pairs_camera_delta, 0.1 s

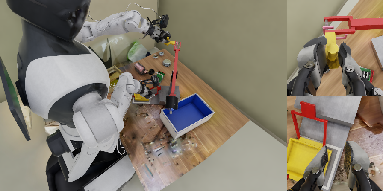R 54 -8 993, 61 24 75, 26 84 -48, 26. L 155 -359 930, 89 31 33, -23 94 -27, 16. Camera 919, 0 -58 -81

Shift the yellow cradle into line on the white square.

R: position x=+4 y=+3 z=+18 rotation rx=+4.5 ry=-6.3 rz=-3.2 grip=+2 | L: position x=-3 y=-1 z=+12 rotation rx=+0.1 ry=-1.6 rz=+0.1 grip=+26
